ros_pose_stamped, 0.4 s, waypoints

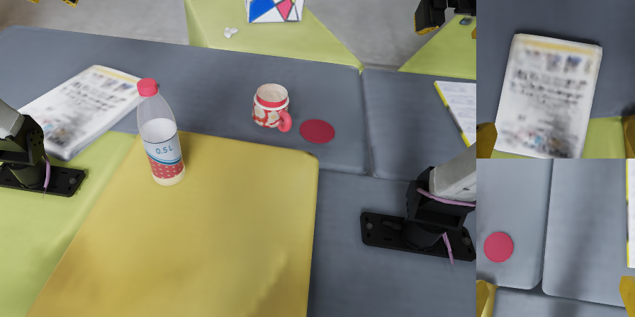R 270 -401 291, 49 9 -87, 12 -99 -4, 94. L 273 400 289, 43 -6 -90, -11 -99 1, 94. Camera -353 -117 558, 66 12 -74, 18 -98 0
right_pose: {position: {x: 0.2700, y: -0.4009, z: 0.2906}, orientation: {x: -0.965, y: -0.054, z: -0.255, w: 0.034}}
right_gripper: {position: 0.0944}
left_pose: {position: {x: 0.2734, y: 0.3995, z: 0.2891}, orientation: {x: 0.974, y: -0.050, z: 0.221, w: 0.019}}
left_gripper: {position: 0.0944}

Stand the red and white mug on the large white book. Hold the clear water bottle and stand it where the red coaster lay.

right_pose: {position: {x: 0.2391, y: -0.2473, z: 0.2551}, orientation: {x: -0.889, y: -0.215, z: -0.361, w: 0.182}}
left_pose: {position: {x: 0.2731, y: 0.2528, z: 0.2587}, orientation: {x: 0.948, y: -0.169, z: 0.263, w: 0.063}}
